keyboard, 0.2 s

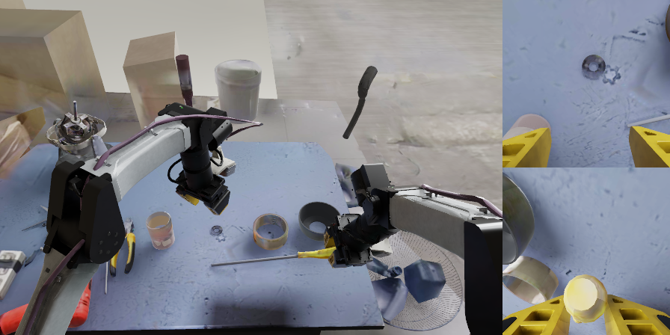R 172 629 459, -34 90 27, 14 33 -93, 22. L -105 598 567, 5 100 8, 86 0 -51, 53. Camera 709, 0 65 76, 100 0 0

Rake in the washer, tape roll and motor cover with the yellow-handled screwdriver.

R> f11 x22 L> d4 f10 w3 x1
